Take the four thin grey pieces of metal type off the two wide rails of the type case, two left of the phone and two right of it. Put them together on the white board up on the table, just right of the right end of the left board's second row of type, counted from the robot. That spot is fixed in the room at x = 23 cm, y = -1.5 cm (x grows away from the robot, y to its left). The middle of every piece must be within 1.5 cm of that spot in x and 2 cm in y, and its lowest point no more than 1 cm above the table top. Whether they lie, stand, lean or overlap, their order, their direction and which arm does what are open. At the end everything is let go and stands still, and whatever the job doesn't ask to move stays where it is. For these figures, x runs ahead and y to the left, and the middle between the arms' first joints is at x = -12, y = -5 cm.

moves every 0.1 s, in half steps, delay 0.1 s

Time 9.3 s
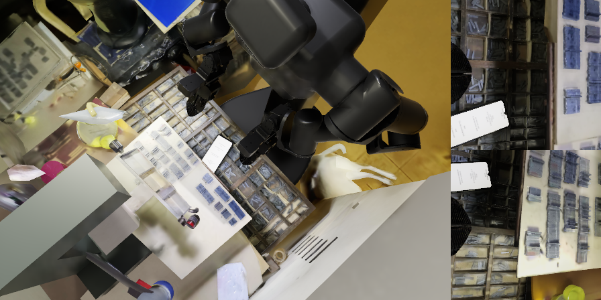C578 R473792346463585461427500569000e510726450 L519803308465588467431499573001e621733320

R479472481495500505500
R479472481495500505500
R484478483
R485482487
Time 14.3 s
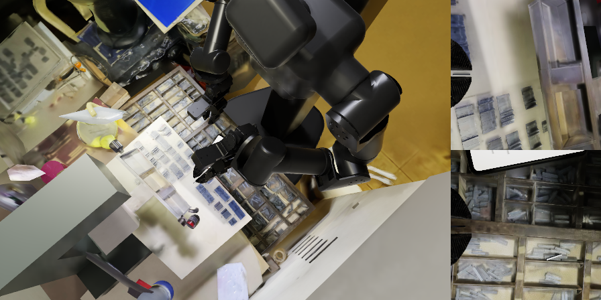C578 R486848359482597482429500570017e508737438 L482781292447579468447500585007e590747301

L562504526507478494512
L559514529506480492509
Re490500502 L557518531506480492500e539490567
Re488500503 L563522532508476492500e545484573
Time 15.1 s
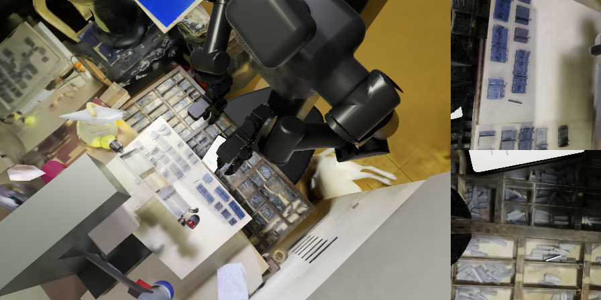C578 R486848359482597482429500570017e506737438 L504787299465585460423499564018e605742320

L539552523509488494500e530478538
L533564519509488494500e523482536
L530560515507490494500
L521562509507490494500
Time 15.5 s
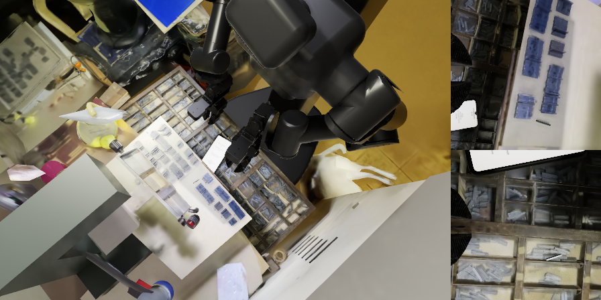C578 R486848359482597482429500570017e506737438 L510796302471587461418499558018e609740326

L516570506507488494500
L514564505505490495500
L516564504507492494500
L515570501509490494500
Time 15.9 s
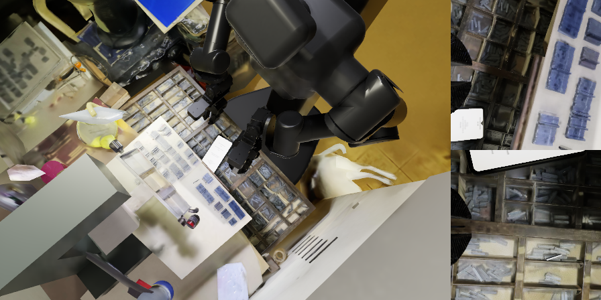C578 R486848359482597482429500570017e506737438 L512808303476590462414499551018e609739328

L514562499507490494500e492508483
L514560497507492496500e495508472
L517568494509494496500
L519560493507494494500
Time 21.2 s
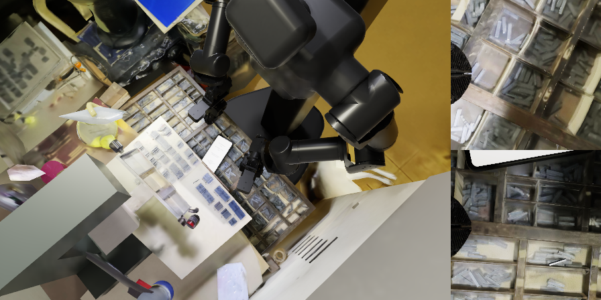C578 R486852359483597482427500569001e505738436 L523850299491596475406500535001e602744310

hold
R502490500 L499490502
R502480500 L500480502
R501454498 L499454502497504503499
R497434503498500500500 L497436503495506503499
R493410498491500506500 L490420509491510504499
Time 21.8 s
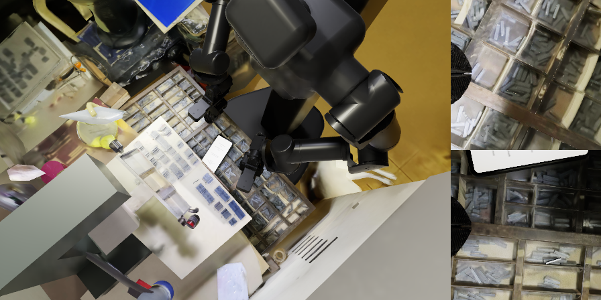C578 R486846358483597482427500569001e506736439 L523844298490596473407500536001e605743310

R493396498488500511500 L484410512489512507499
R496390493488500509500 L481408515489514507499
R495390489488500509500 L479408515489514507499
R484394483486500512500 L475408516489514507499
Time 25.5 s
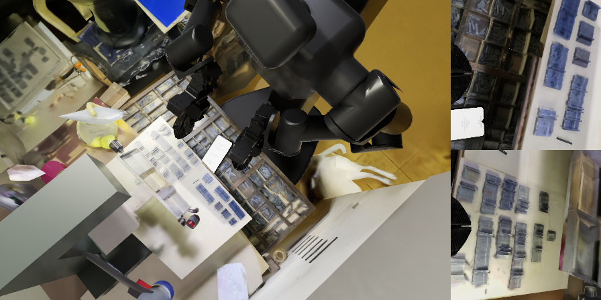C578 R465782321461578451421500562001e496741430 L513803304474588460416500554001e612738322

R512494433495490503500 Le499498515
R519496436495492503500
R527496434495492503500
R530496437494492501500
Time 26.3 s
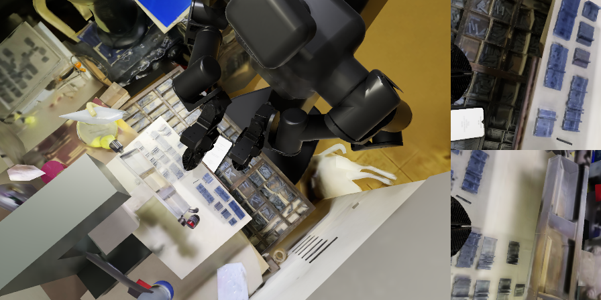C578 R473782297463574444417500556001e493748411 L513803303474588460416500554001e612738324

R515534461
R510532475
R507524486e479500491
R502514493e474498496
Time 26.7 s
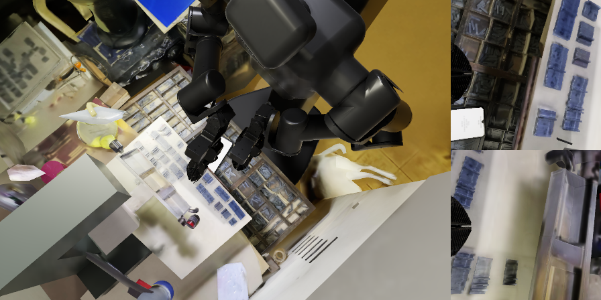C578 R476788290463574444417501555001e491748406 L513803303474588460416500554001e612738324

R500512498
R500506498502498500514
R500502500502500500508
R498498499500500502505
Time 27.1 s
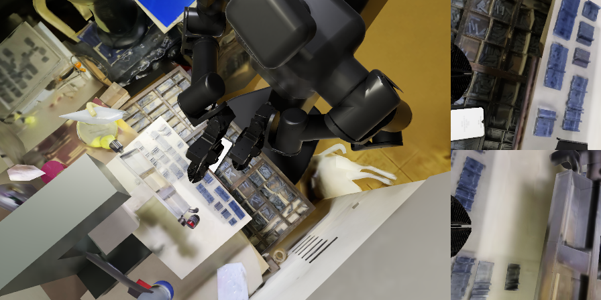C578 R476790290464575444416500555008e488748406 L513803303474588460416500554001e612738324

Re477496499
R500490502e473496500 L488472493497504503499
R497480505 L478444485493506506499
R485458539500504498500 L463428476491510506499e480512501
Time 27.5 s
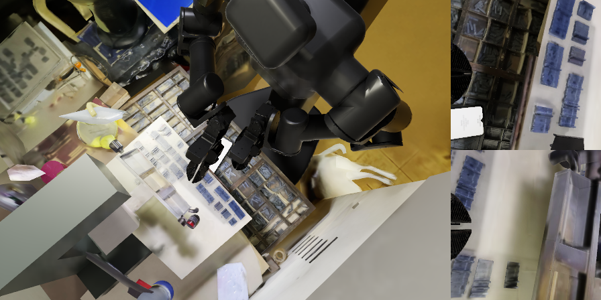C578 R476788290463575444416500555007e486748407 L512799303472587459417500556001e612739324

R468444572501506498500 L457426476491512506499e470516503
R460464580502508500500 L456438474494512508499
R464488571502508500500 L459456475495514505499
R470502571503508497500 L458464473495516503499
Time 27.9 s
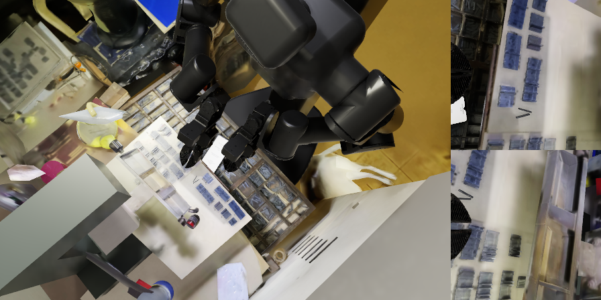C578 R471781303462576447418500558007e484746415 L504787299465584459423499564001e606742322

R478502546502506500500 L470472479495510503499
R483502549502506500500 L466482478495510505499
R486504561501508498500e515478562 L456488482497516503499e461516483
R483506574503508497500e516468572 L450486473497518503499e451518475
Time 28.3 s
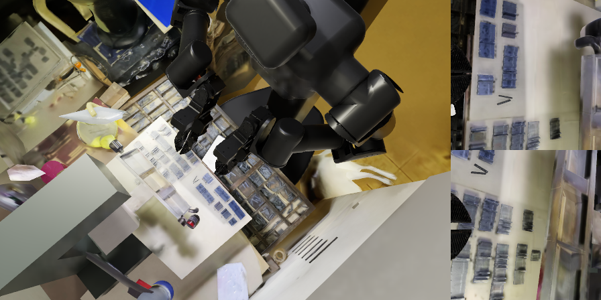C578 R466781316460577450422500562007e484741427 L496782295458582461431500572001e599745318

R490506552 L464490480499510502499
R498504552502506500500 L463502476497510503499
R506506565501506498500 L452512479497518503499
R513510577503506497500 L446514472495520503499
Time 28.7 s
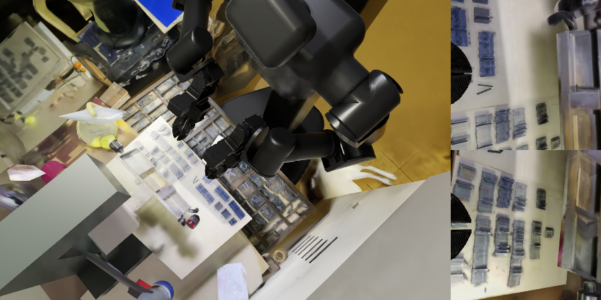C578 R464782325459578452424500565007e486736437 L488782293453581464438499578001e593747313

R507506554502506500500 L464508478497512503499
R513520546 L478512485496506501499
R513536552 L479522491498506500499
R520548563502498500500 L479528491498508500499e499496455
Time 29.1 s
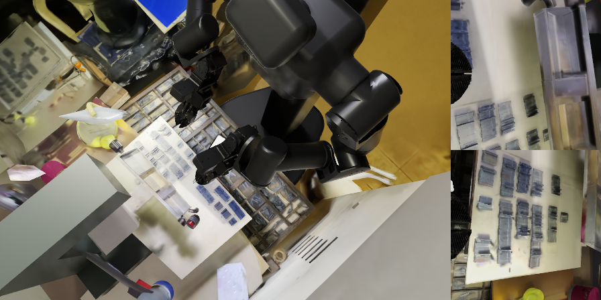C578 R466786337457577453426501568007e487727449 L481785289448579467445499584001e589748305

R515534546 L488518493e503494460
R510546531 L495512495
R499560521502498501500 L496510499
R501576529 L497514497
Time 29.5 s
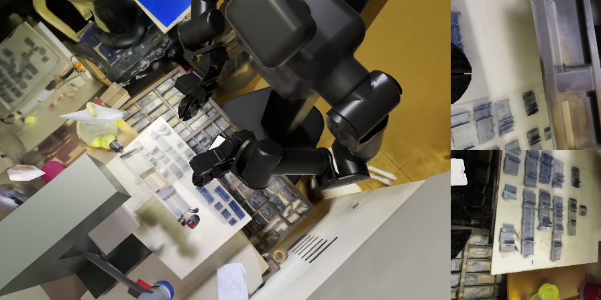C578 R467795344457577453426499567007e488721455 L479788288448579468447499585001e588747300

R503552520 L497510497
R499554515505498503500 L499506496
R493564506503498505500 L499504496e502496481
R493576506505500505500 L500506498e503496479
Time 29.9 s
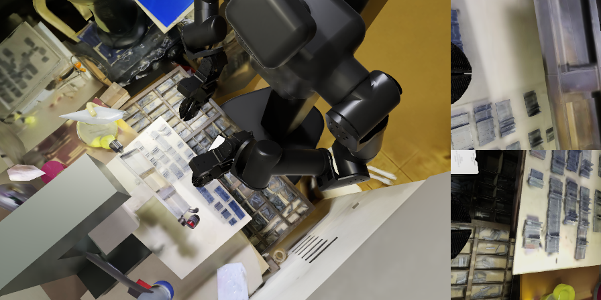C578 R466805347456577454425497566007e489721455 L478790288448579468447499585001e588747300

R495550503e521520485 L500504498
R491548498503500503500 L500502498500500500514
R484560496504498507500 L500500498500500500507
R484574496506498507500 L500500498500500500505
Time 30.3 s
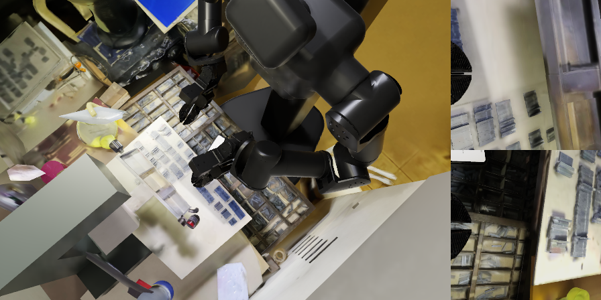C578 R464818347453577456425491565007e493727450 L478790288447579468447499585008e589747298

R490550494
R487548491503500503500
R480558484502500508500
R480570484504498507500
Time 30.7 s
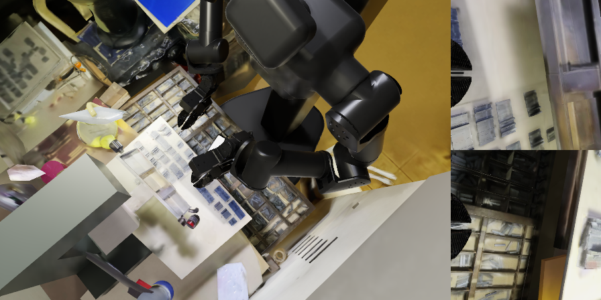C578 R460830345450576458425487565007e494733444 L478790288447579468447499585007e589747297

R487548489
R485546487503500503500 L504490499e500498490
R479556481503500503500 L504478501e498498492
R486538487 L500482502
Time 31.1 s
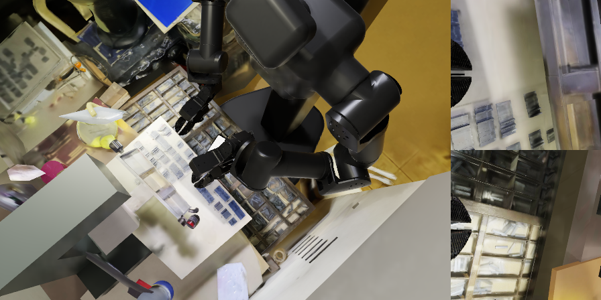C578 R457841342449576459425483564007e495738437 L479789288448579468447499585007e589747297

R490518492e510510483 L521474509500496500500
R496514493e511508485 L546464520501492498500
R495518497 L554458528505492497500
R493512498 L533474519503496497500
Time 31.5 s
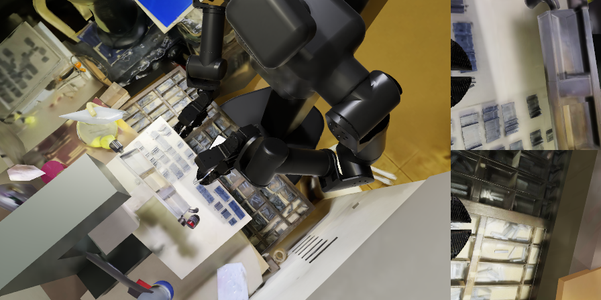C578 R456844341449576459425483564007e496740433 L485783290450580467444500583007e592746299

R497504497 L537494518501494498500
L558508525503490495500e547490548
L568512533505492495500e557486556
L547508525505494497500
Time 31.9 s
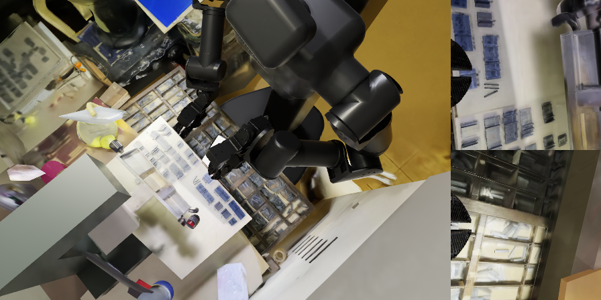C578 R455845341448575459425483564007e496741432 L496782295454582465439500579007e599745306

L538512522503494497500
L535518516501494498500
L532520523503496497500
L527516518503496497500e523490534
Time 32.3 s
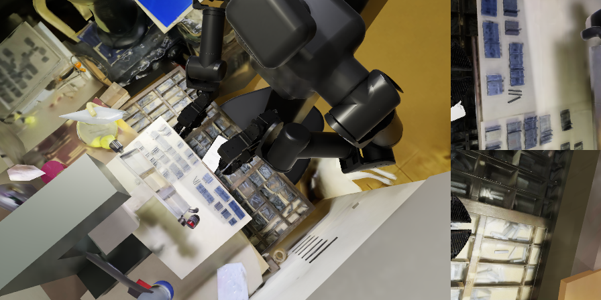C578 R455845341449575459425483564007e496741432 L503785298457583465436499577007e607742312

L520512514e515492535
L517508510503496497500
L515508509
L513506509
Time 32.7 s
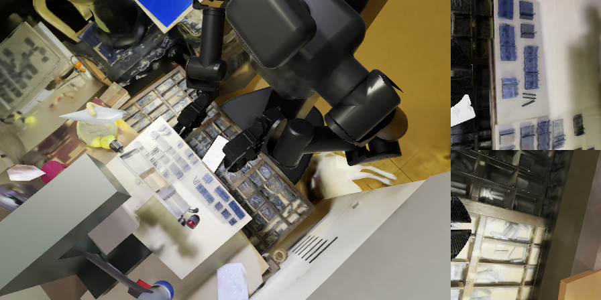C578 R455845341449575459425483564007e496741432 L506787300459584465434499575007e610740316

L513506509
L513508509501498498500
L510506508e507494519
L505502505e504496517
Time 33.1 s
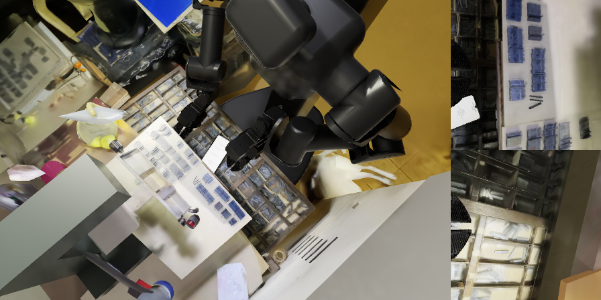C578 R455845341449575459425483564007e496741432 L508788301460585465434500575007e612739317

hold
hold
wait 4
R500506500
R498512500
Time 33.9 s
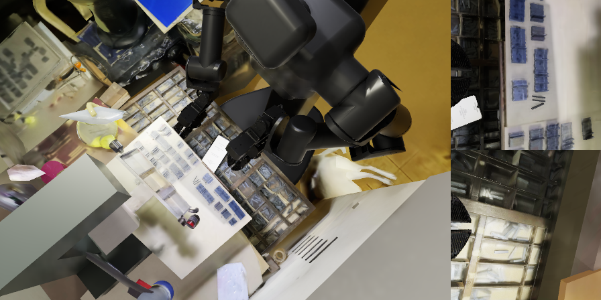C578 R455845341448575459425483564007e496741432 L508788302460585465433500575007e612739319

R498512500
R498508499
R501508498
R501508498
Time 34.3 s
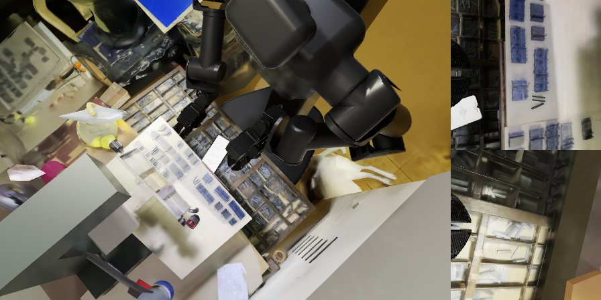C578 R455848341448575460425483564007e496741431 L508788302460585465433500575007e612739319

R501508498
R501504498
R503502497499500496500
R506502499497500495500
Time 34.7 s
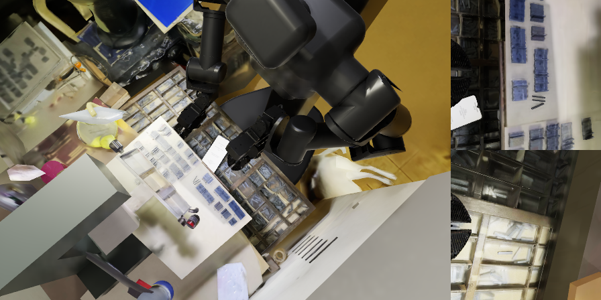C578 R455849341449576459425483564007e496742430 L508788302460585465433500575007e612739319

R504502501494500493500
R501502504495500495500
R500504508497500497500
R501504506
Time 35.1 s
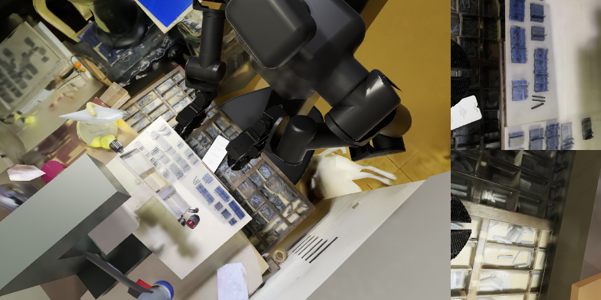C578 R456849340452576456424489564007e496741431 L508788302460585465433500575007e612739319

R499502506
R501502504
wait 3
R503502505501498498500
R506502509501494498500
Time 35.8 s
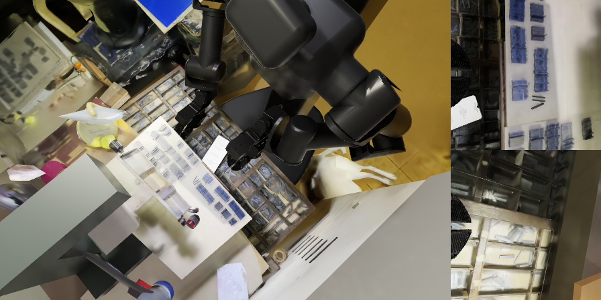C578 R456849340452576456424490564007e496741431 L508788302460585465433500575007e612739319

R506502509501490498500
R508502508502490500500
R506502507502494500500
R503502503
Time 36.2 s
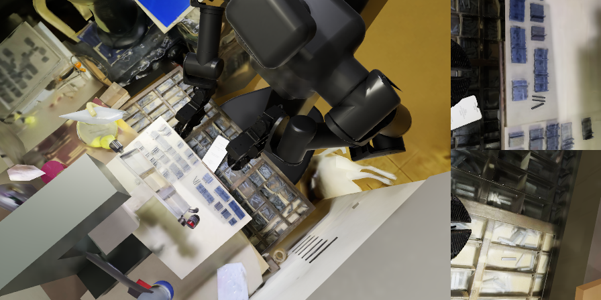C578 R456849341456577454420490560007e494740433 L508788302460585465433500575007e612739319

R503502503
hold
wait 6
R500500502500500500494
R500500502500500500494
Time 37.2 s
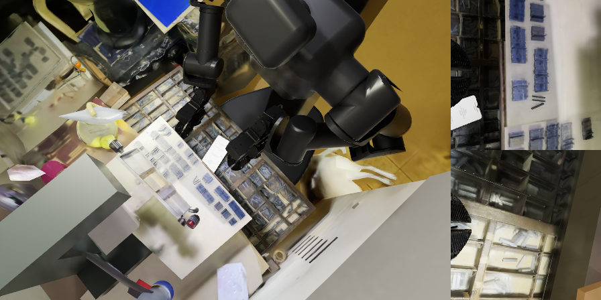C578 R457849342456577454420490559005e494740433 L508788302460585465433500575007e612739319

hold
hold
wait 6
R500490500
R502480500
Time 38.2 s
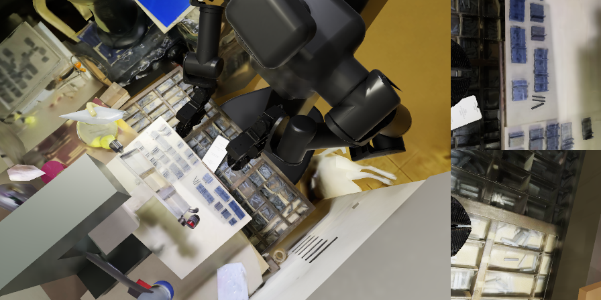C578 R457849342456577454420490559002e494739434 L508788302460585465433500575007e612739319

R505454503
R507434504497500497499
R516410504496502493499
R520394505498504492499
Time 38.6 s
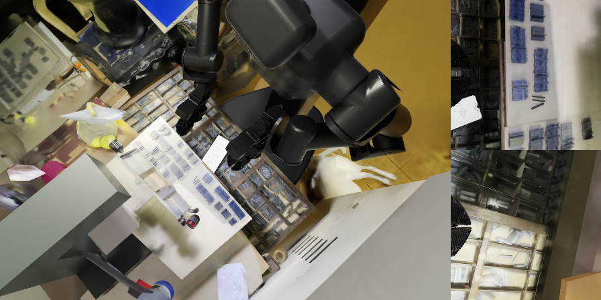C578 R459839343458578454420492560002e493735440 L508788302460585465433500575007e612739319

R529386499497502495499
R533388498497502495499
R532388496496502493499e511466536
R524386490496502493499e513472530
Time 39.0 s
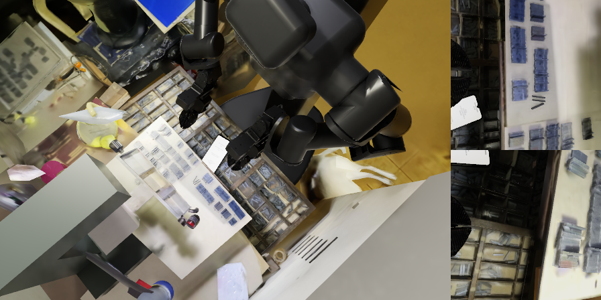C578 R465818344461580454421497562002e492728449 L508788302460585465433500575007e612739319

R510384489499504496499
R499382488
R489380482500502500499
R486382483
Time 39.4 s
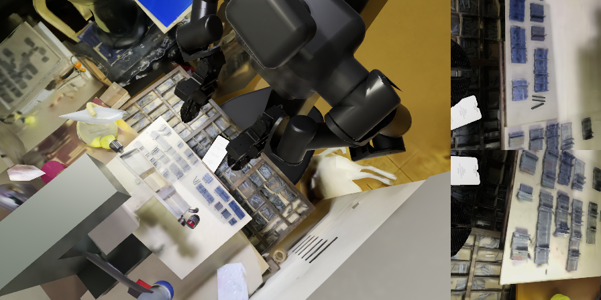C578 R469793343464582457423499563002e493725452 L508788302460585465433500575007e612739319

R481424482
R483470488
R493496498
R495498497
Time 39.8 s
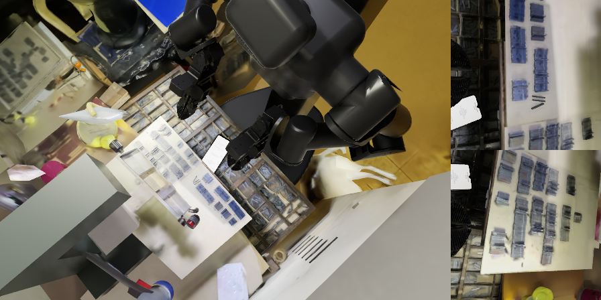C578 R467784341463581455423499564002e492728449 L508788302460585465433500575007e612739319

R498498499
R498498499
R498498499
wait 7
R492496469498500500499
R487494439496496501499
R489496453496496501499
R491496455497496503499
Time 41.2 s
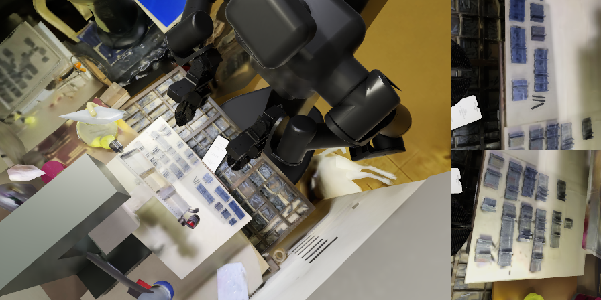C578 R465782333462580453422500563002e491733443 L508788302460585465433500575007e612739319

R498498441497494503499
R498496433494494501499
R502496432495494503499
R507498428497494503499
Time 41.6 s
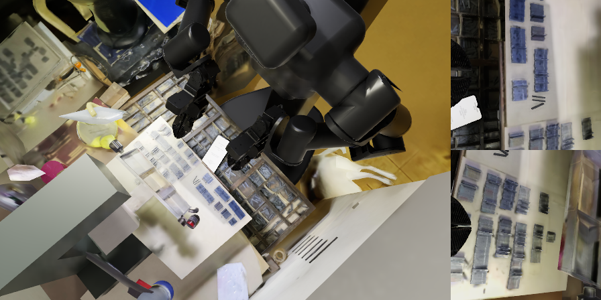C578 R464782323463578450420501560002e490739434 L508788302460585465433500575007e612739319

R510496434497494503499
R515496435497494503499
R523500433497494503500
R526500436497494503500
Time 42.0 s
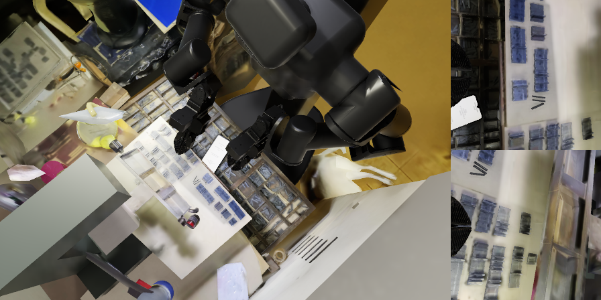C578 R467781308463575446418501557001e490745420 L508788302460585465433500575007e612739319

R526510440
R527518436
R525518442
R518526454e485504463
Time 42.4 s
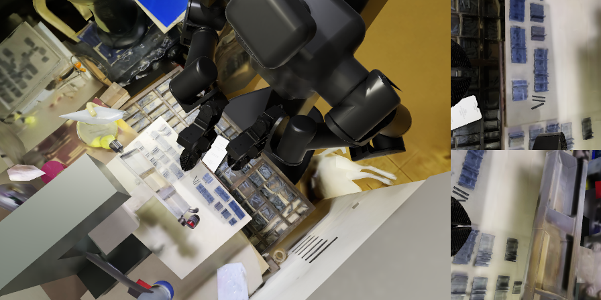C578 R472783295463575444417501556001e490748410 L508788302460585465433500575007e612739319

R512536464e475500475
R507536480
R503528489
R501520496
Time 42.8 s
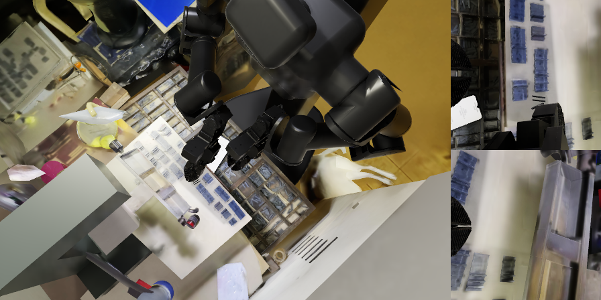C578 R474788290463574444417501556001e488748406 L508788302460585465433500575007e612739319

R500514498
R500508500502500500514e477496499
R500504502502500500507e473496500
R499504502500498502505
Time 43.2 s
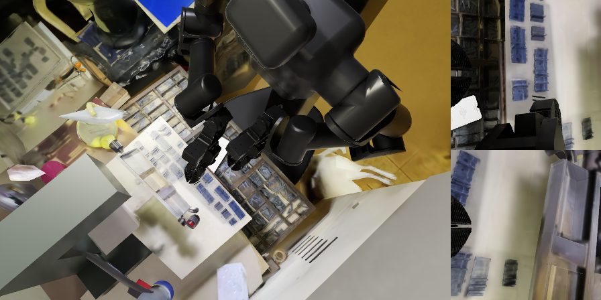C578 R474790289464575445417501556005e486748405 L508788302460585465433500575007e612739319

R500504502
R499492504
R499480506502502500500
R491460529
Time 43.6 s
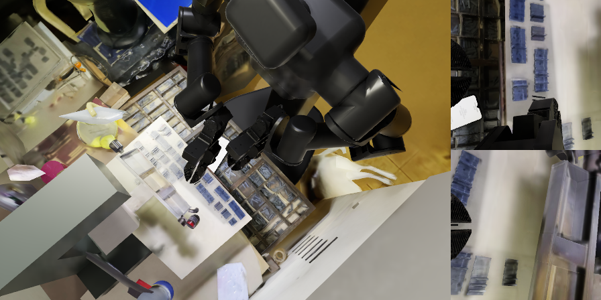C578 R474788290463575445417500556007e484747407 L508788302460585465433500575007e612739319

R486446551500504500500e488492536
R477464565e485486557
R475486568500504502500
R481500558
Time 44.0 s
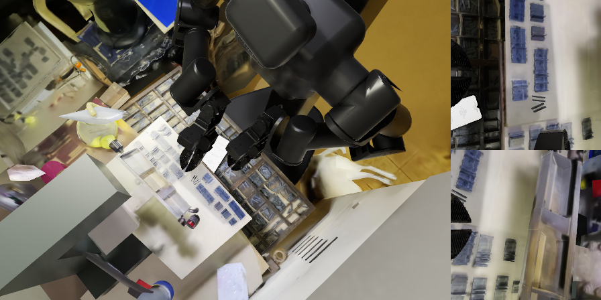C578 R471780300462575445418501558007e483746413 L508788302460585465433500575007e612739319

R483500558500504500500
R479496567
R482498560
R482494554502502500500e501476553
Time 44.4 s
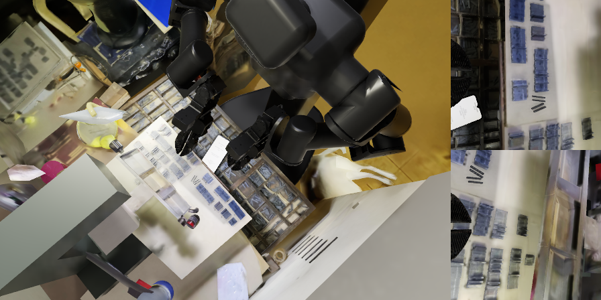C578 R466779313460574446420500560007e481741427 L508788302460585465433500575007e612739319

R484490553502504500500e502474551
R484490551
R488492536
R491492529
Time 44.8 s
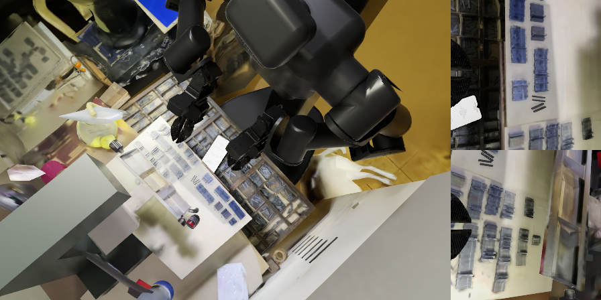C578 R463777322459575447421500561007e480736436 L508788302460585465433500575007e612739319

R494492524500502500500
R495494522
R497494519
R496494517
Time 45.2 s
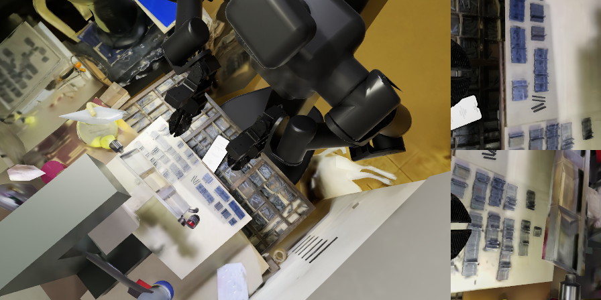C578 R462775326459575448422500562007e479732440 L508788302460585465433500575007e612739319

R496496516
R496496516
R496496516502502500500
R498498509
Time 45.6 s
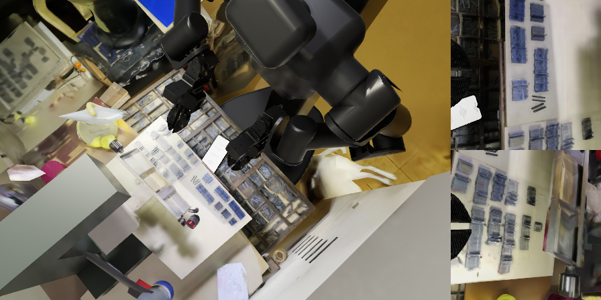C578 R461774328459575448422500562007e479730443 L508788302460585465433500575007e612739319

hold
hold
hold
hold
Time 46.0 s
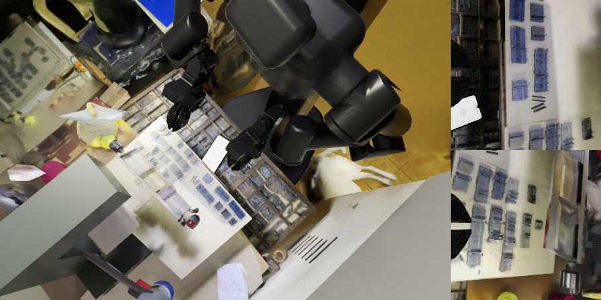C578 R461774329459575448422500563007e479730443 L508788302460585465433500575007e612739319

hold
hold
hold
hold
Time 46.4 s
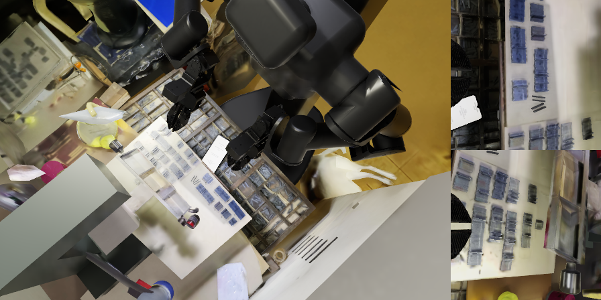C578 R461774329459575448422500563007e479730443 L508788302460585465433500575007e612739319

hold
hold
hold
hold
